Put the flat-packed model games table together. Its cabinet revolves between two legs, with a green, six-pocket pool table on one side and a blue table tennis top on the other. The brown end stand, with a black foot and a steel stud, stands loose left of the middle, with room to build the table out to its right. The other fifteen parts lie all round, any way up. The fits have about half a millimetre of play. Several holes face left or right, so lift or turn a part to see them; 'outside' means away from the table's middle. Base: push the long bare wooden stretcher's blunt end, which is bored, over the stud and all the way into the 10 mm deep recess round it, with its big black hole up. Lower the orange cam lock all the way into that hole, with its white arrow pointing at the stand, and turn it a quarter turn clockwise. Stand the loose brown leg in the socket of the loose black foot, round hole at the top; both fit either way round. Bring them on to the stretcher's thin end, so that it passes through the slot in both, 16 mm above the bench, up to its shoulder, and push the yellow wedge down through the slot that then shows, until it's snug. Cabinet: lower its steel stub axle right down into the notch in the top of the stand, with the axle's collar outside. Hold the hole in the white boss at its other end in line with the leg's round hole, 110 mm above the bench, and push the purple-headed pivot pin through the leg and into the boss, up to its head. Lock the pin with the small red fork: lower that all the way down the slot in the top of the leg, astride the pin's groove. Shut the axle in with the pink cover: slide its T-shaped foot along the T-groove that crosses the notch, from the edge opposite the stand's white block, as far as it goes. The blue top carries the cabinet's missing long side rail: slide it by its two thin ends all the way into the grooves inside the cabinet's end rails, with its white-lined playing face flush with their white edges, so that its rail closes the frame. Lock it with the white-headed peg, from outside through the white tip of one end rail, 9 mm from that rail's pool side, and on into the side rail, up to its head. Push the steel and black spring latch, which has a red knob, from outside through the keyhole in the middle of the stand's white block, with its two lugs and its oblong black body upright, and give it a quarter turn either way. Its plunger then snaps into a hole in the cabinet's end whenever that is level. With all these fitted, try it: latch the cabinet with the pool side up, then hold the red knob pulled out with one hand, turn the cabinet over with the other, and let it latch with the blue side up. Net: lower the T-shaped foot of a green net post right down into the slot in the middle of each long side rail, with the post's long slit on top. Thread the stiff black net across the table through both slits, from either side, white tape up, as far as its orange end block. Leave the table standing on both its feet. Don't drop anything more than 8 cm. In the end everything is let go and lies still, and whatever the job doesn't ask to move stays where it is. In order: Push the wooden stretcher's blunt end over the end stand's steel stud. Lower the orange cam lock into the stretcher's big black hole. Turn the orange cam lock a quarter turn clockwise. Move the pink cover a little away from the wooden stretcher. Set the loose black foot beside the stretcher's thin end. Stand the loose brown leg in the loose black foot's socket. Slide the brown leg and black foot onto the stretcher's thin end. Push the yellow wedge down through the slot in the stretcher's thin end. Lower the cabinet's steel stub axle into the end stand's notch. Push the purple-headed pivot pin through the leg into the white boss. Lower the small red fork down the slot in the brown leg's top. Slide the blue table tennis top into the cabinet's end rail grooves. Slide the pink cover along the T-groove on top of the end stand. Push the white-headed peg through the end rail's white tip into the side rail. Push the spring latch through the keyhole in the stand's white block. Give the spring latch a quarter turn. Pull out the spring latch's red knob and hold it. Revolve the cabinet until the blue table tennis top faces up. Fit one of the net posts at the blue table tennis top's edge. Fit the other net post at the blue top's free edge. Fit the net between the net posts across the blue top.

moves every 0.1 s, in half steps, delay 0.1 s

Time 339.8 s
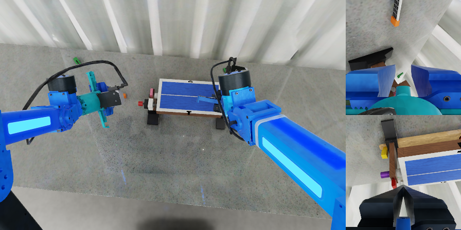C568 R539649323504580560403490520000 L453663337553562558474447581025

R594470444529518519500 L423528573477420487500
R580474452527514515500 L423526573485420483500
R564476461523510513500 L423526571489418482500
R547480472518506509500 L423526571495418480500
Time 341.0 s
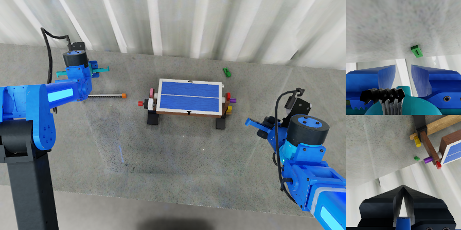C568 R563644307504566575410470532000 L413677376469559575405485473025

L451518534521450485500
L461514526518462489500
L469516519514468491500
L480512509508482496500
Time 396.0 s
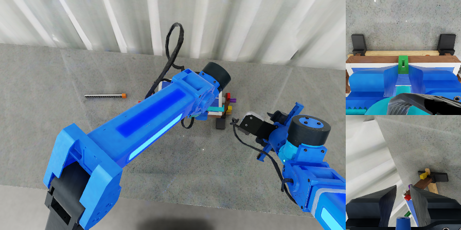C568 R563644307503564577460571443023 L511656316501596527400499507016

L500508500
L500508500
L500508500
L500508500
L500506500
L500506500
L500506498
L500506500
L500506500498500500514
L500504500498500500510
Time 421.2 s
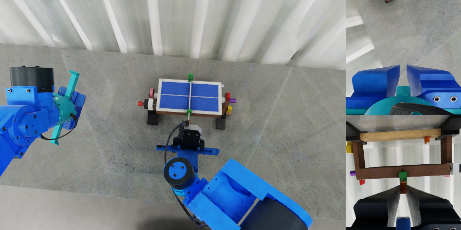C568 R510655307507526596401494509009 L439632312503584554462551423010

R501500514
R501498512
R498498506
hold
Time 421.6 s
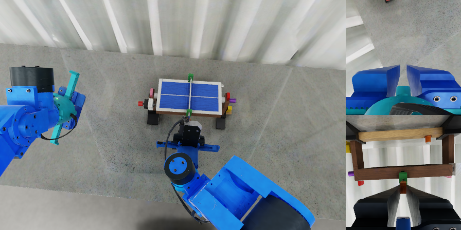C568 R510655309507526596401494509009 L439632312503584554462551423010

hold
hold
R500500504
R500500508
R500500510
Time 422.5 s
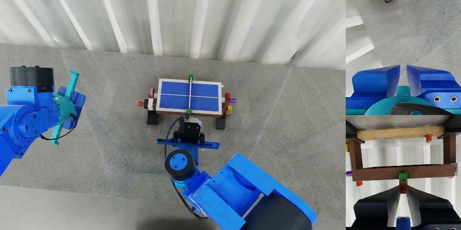C568 R510655311507527596401494509009 L439632312503584554462551423010

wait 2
R500500504
R500500508
R500500510
R499500512
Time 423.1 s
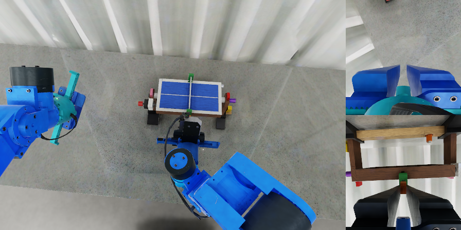C568 R510655312507527596401494509009 L439632312503584554462551423010

R501500512
R501500512
R498500508
R498500504
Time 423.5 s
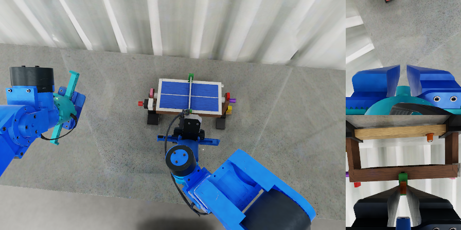C568 R510655313507527596401494509009 L439632312503584554462551423010

hold
hold
R498500502500500500514
R498500502500500500509
R498500500500500500506
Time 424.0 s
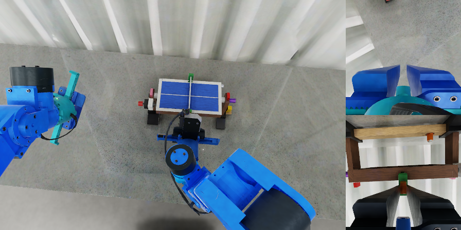C568 R510655314507526596401494509015 L439632312503584554462551423010

hold
R504502498
R504502498
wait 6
R499496482
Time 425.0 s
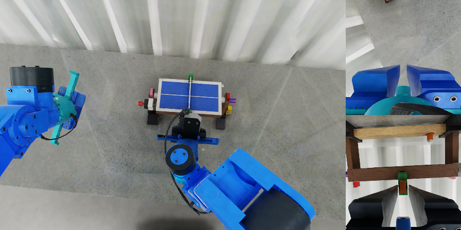C568 R510655314507527596401494509018 L439632312503584554462551423010

R499490466
R512480459498500504500
R528474459498502506500
R549474470494502508500
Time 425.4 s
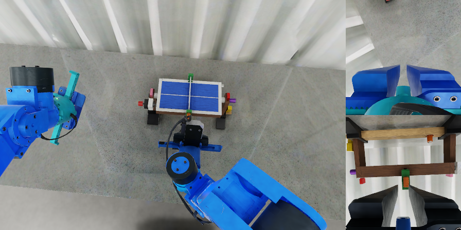C568 R512654308507528596401495509018 L439632312503584554462551423010

R563474479492504508500
R567476483490502508500
R565480483490500508500
R563480483490500510500
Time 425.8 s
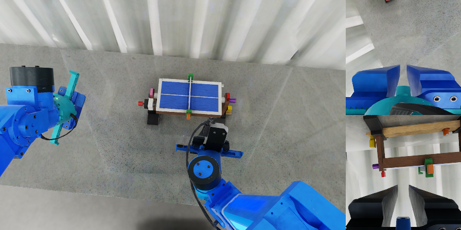C568 R527648303510534594401490514018 L439632312503584554462551423010

R563480485488500511500
R540486490492498506500
R540490490490498506500
R552486492488498509500
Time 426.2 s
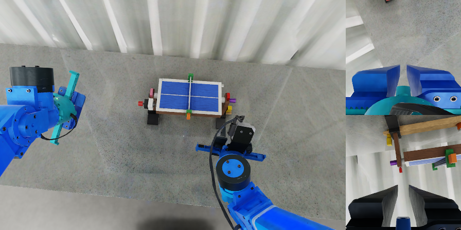C568 R537645301510539592402487516018 L439632312503584554462551423010

R566482491486500511500
R540492492488496507500
R540496498486498509500
R548494506484500511500
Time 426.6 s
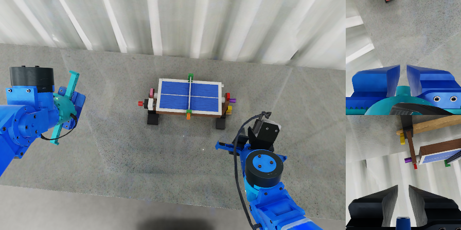C568 R548643299509546588404482519018 L439632312503584554462551423010

R552486510487500513500
R526490505490496508500
R515496513490496508500
R517496521490498508500
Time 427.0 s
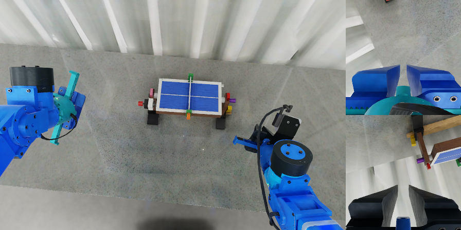C568 R557643300508555583405478523018 L439632312503584554462551423010

R519496525490500508500
R513496519492500508500
R507494512496498504500
R503494512498498504500
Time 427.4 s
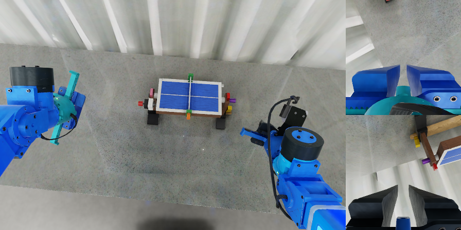C568 R561644303507561579407475527018 L439632312503584554462551423010

R503494516498498504500
R503494520498498506500
R503494520498500506500
R503494518498500504500
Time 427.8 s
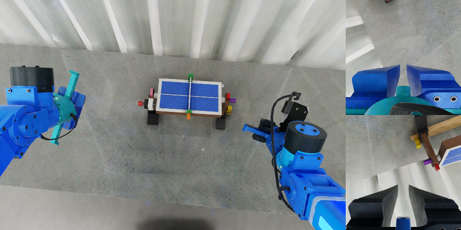C568 R562644305505564577408474528018 L439632312503584554462551423010

R503494514498500504500
R500492510
R496490508
R494490506
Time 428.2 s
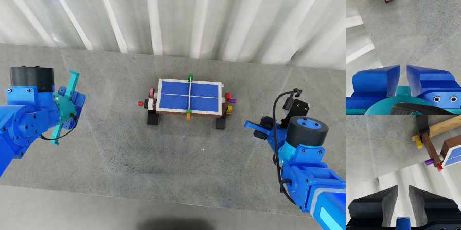C568 R563645306505566575408473529018 L439632312503584554462551423010

R496488506
R498490506
R498492504
R498496502
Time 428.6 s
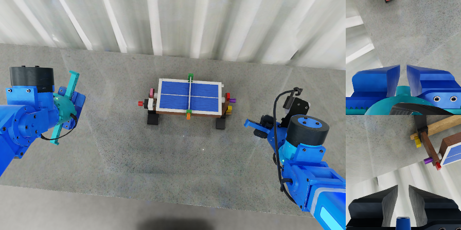C568 R563644307504565576408472529018 L439632312503584554462551423010

hold
hold
hold
hold
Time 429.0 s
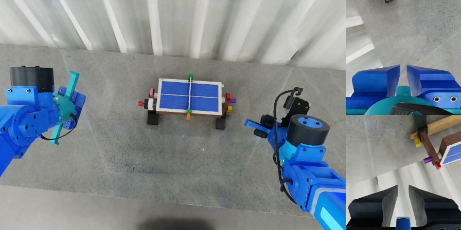C568 R563644307504565576408472529018 L439632312503584554462551423010

hold
hold
hold
hold
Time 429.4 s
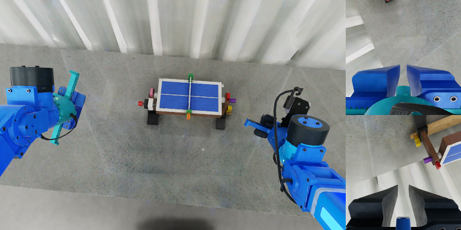C568 R563644307504565576408472529018 L439632312503584554462551423010

hold
hold
hold
hold
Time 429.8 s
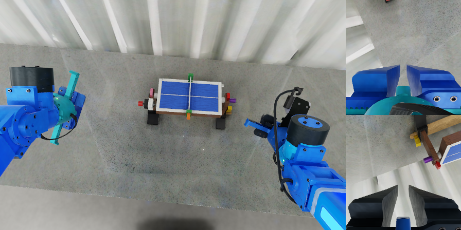C568 R563644307504565576408472529018 L439632312503584554462551423010

done
